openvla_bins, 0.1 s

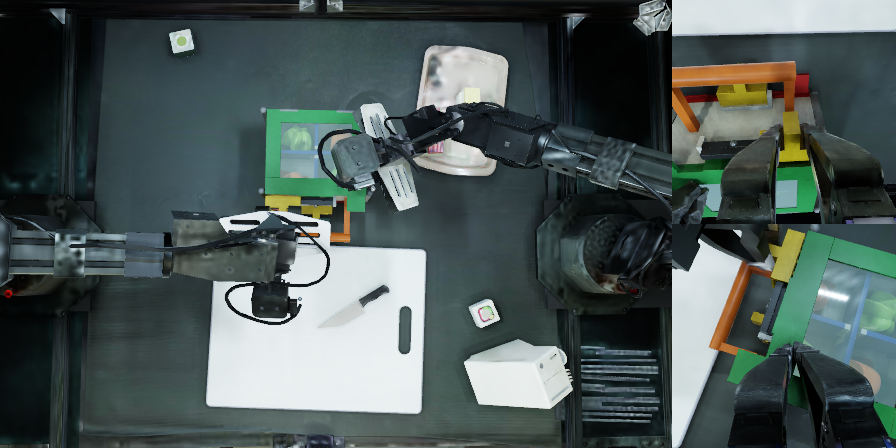R 10 -66 745, -66 27 70, -33 -94 5, 0. L -82 -14 763, -1 -19 98, -100 -2 -2, 11. Camera 856, 2 -7 -100

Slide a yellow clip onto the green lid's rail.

128 128 128 128 128 128 0 130 128 128 128 128 128 0
